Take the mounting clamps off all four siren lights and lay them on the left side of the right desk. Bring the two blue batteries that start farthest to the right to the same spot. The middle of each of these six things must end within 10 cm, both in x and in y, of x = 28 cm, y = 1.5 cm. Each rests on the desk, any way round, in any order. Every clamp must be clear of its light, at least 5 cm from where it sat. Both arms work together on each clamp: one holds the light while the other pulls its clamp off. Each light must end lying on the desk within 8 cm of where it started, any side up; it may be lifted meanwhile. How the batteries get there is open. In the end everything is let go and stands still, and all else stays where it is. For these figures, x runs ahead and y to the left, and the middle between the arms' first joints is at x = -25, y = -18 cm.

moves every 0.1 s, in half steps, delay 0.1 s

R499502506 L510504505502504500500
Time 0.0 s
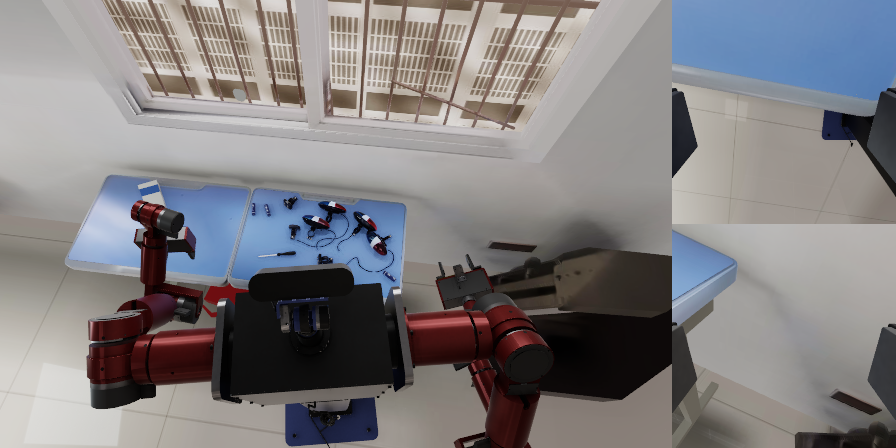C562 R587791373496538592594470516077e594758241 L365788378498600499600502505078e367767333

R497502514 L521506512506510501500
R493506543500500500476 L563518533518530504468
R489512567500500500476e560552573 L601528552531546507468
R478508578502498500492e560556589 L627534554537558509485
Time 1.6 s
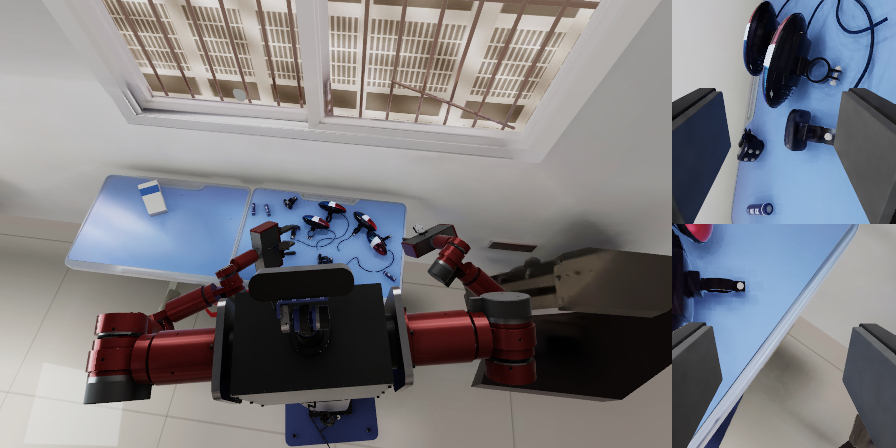C562 R553797395472587540587506549054e614771325 L459793398563547562495582442047e359775319

R421476464463486509500e457472584 L577464458545566512500e487478531
R442484473474490506500e475476558 L572456448545564510500
R469488487486494503500 L567450442543564509500
R485496491492496501500 L550458454531548506500
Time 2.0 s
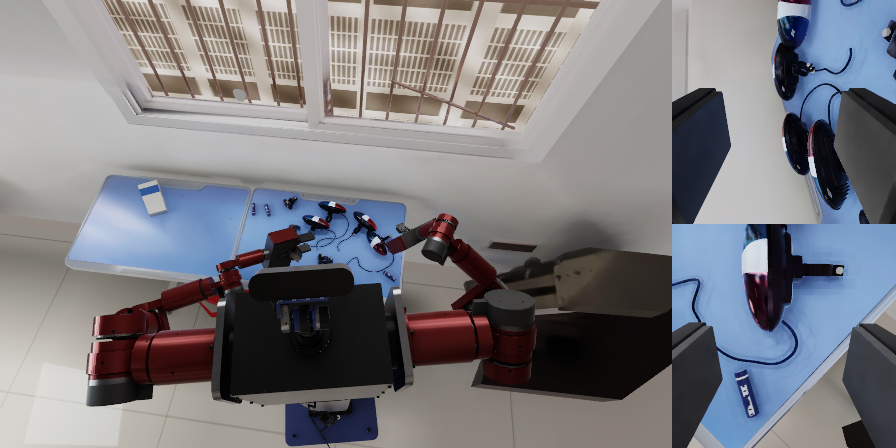C562 R542794389465592520583520553054e607767338 L474785387584537540469593479047e356771326

R496498500 L535464465524534504500
L518480480512518503500
L506492496
L502498498e513514487
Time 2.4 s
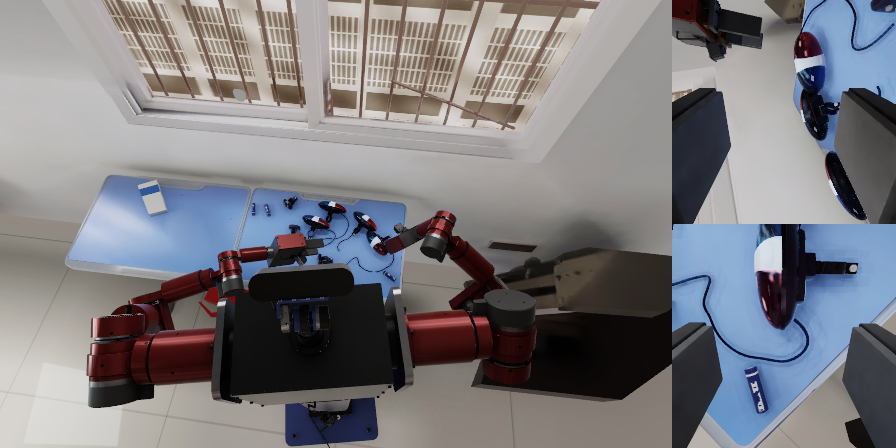C562 R541793389465592518582521553054e606767340 L480780381590535527464593500047e358768330

Re510494501 Le513514485
Re510494501 L504496498
hold
hold
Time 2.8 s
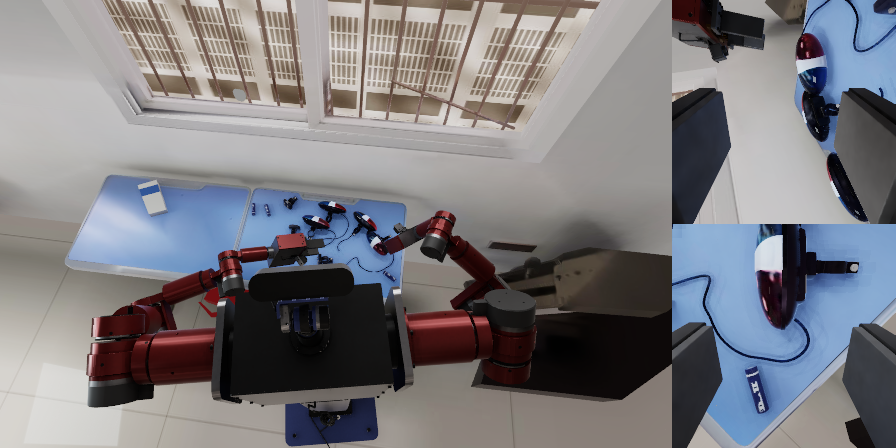C562 R541793389465592517582521553054e606766340 L480779381590535527464593500047e359769329

hold
hold
hold
hold
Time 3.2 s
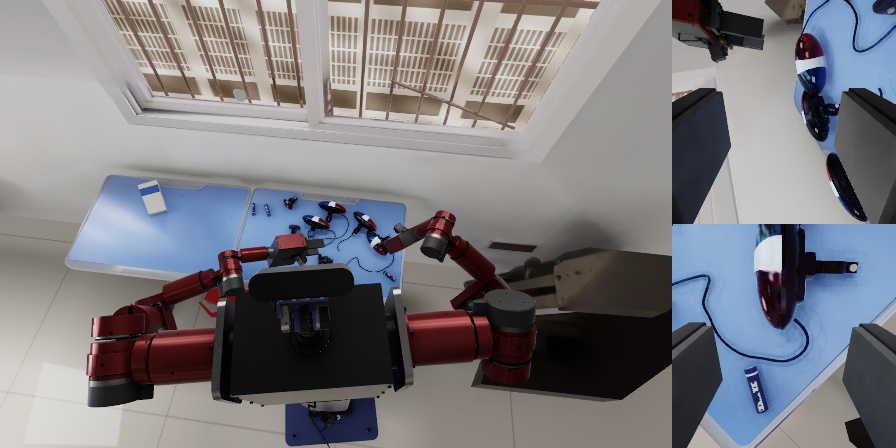C562 R541793389465592517582521553054e606766340 L480779381590535527464593500047e359770329

hold
R496502500
R494506502
R487520509496498502500
R479532514494498502500
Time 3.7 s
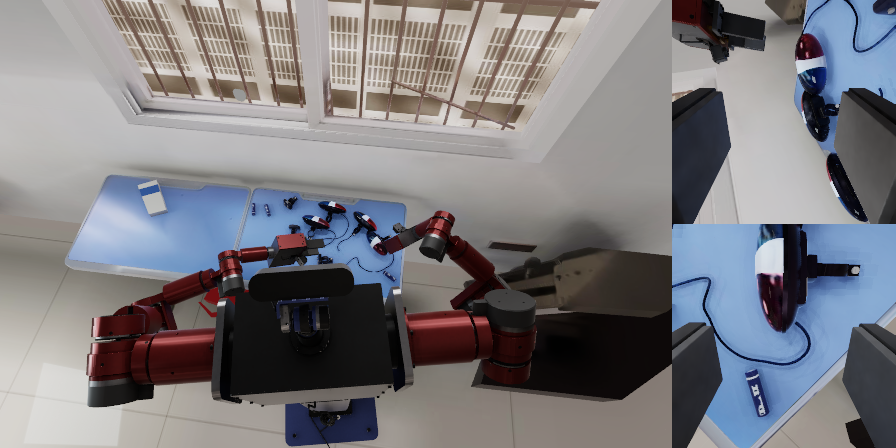C562 R539794390465592517582522553054e606766340 L480779381590535527464593500047e359770329

R477542514
R477550512496498500500e496498504
R478554506e502496502
R485554507
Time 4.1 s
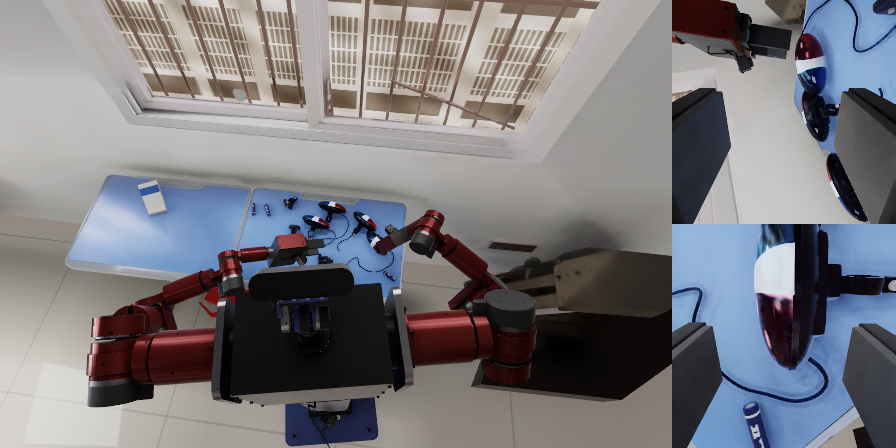C562 R533805393463592514581524553054e604767340 L480779381590535527464593500047e359770329

R486544505
R488532501
R494516500500500498460
R498506498500500498460e515486511
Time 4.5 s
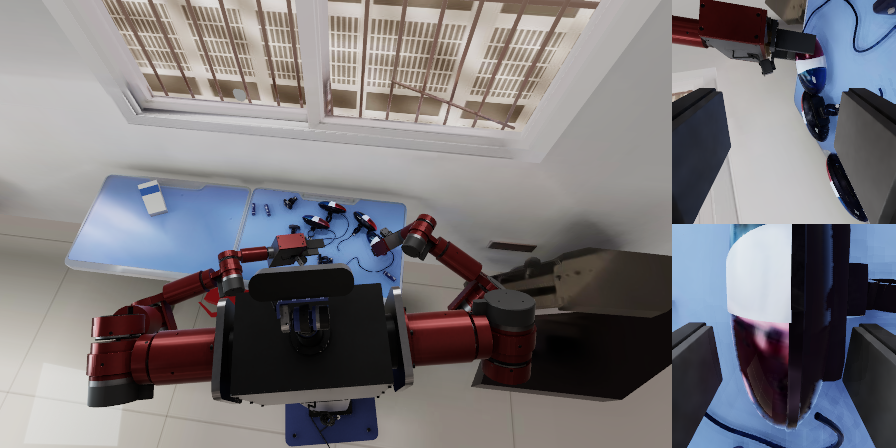C562 R531812394464592514581524553048e603767340 L480779381590535527464593500047e359770329

R498502500500500500460e517486511
R506500503502500498460
R502500500500500500460
hold
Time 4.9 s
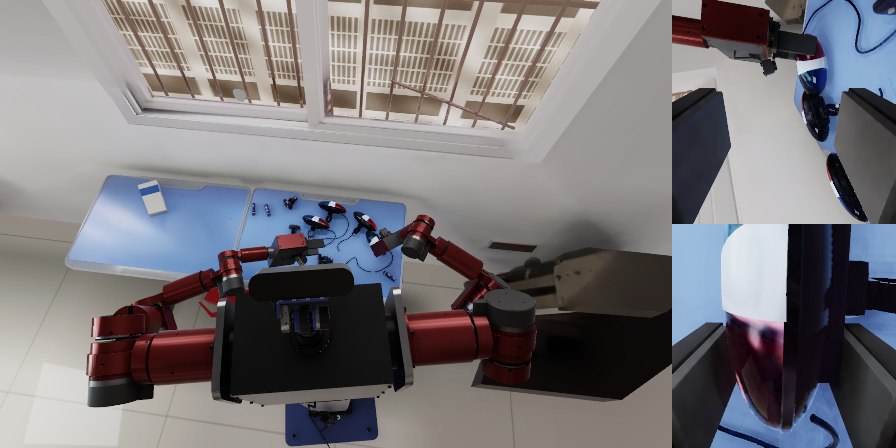C562 R531812394464592514581523553041e604766341 L480779381590535527464593500047e359770329

hold
hold
R500486500 L498504500503494494500
R500470500 L496508500507486487500
R494442502498512502490 L492522495512468475500e559588339
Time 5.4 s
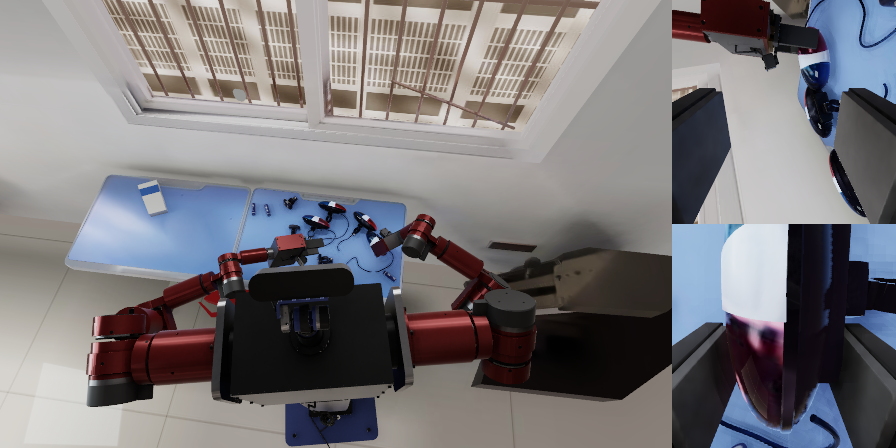C562 R531811393465593513581523553041e604765342 L480779382590531531467594501047e361773322

R486420503494524502490 L487528493517452464500e598592277
R470434506484550505490 L495530484506466473500
R457454510479576508490 L499522488499486488500
R447462508475586510490 L500506496500494496500
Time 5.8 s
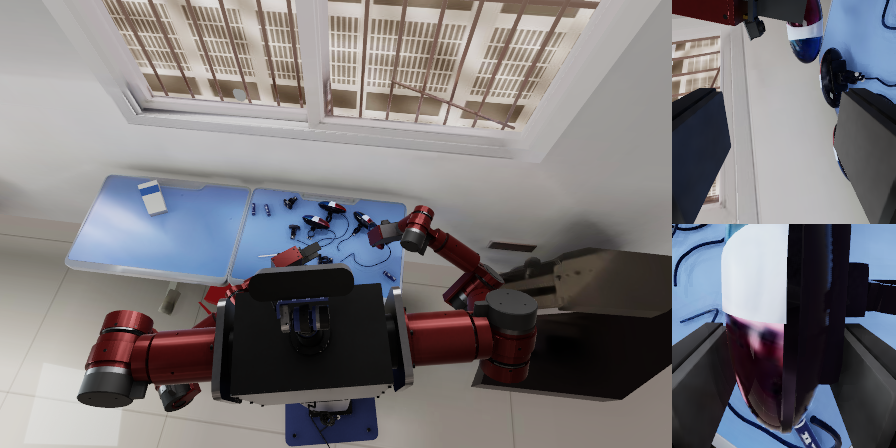C562 R527797395468593516595530513041e595763347 L478783381583509555486599505047e374786292

R444464507473590510490
R444466505473592510490
R442468507473594510490
R442472505471592510490
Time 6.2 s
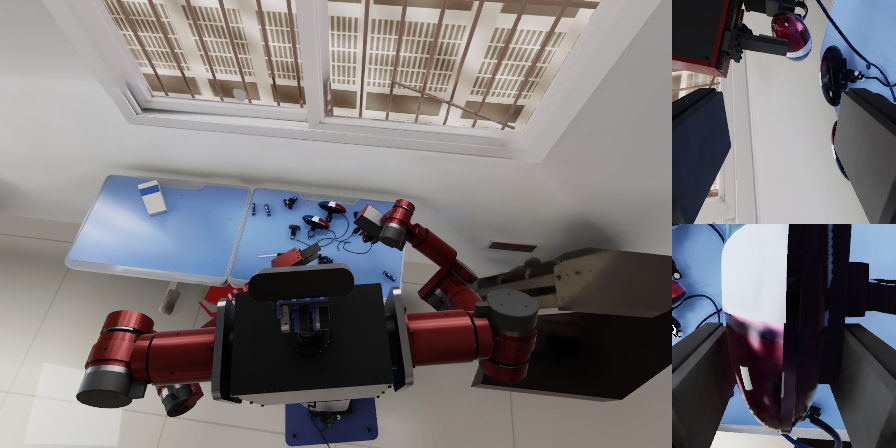C562 R516790397475595517573531439041e577762350 L478784380582509556486599505047e376786290

R442476505471592510490e399484494
R444480505473594510490e401480488
R440480501471594512490
R442482503471594510490
